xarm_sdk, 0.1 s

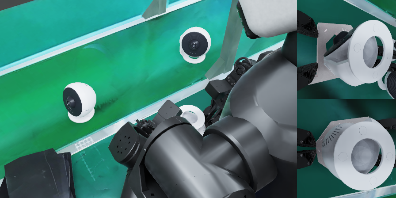R 309 -110 15, 10 43 -89, 99 0 11, 4. L 298 27 12, 9 -56 -82, -99 -16 0, 57. Camera -135 390 955, 53 -34 -78, -54 -84 0
right.set_servo_cartesian([308.9, -109.5, 14.6, 172.7, -25.6, 93.3])
right.set_gripper_position(35)
left.set_servo_cartesian([297.6, 27.4, 12.3, -179.8, -34.5, -81.2])
left.set_gripper_position(522)

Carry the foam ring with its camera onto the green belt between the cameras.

right.set_servo_cartesian([301.8, -93.0, 26.4, 173.0, -27.4, 94.6])
right.set_gripper_position(30)
left.set_servo_cartesian([294.0, 12.9, 27.0, -179.7, -36.3, -82.3])
left.set_gripper_position(513)
